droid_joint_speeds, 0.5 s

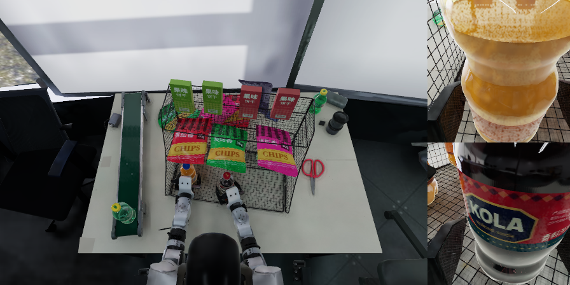R joints -21 4 7 31 -4 -7 7, 374 -31 44, 91 35 -22, 36 -93 0, 71. L joints -26 1 2 28 -2 3 1, 414 119 61, 96 -6 -27, -6 -100 -1, 72. Camera -4 -15 1108, 48 3 -88, 2 -100 -2

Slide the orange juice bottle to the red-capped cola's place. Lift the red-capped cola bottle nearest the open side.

[0.00, 0.00, 0.01, 0.01, -0.01, -0.02, -0.02, 0.75, 0.01, 0.00, 0.00, -0.01, -0.01, 0.00, 0.00, 0.75]
